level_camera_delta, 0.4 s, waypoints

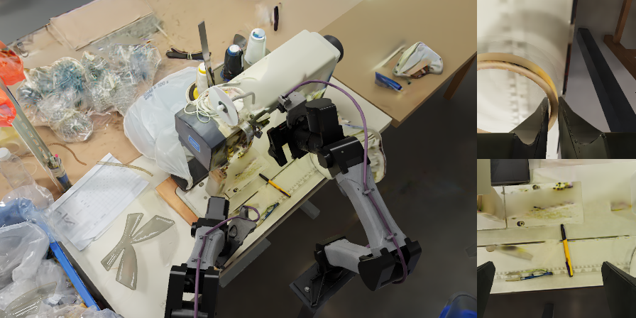R 116 945 673, -53 56 64, 78 1 63, 87. L -52 1223 452, 20 97 15, 72 -4 -69, 7. Camera 1255, 0 84 55, 100 0 0

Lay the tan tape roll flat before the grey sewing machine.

R500500500 L502507515505498502493
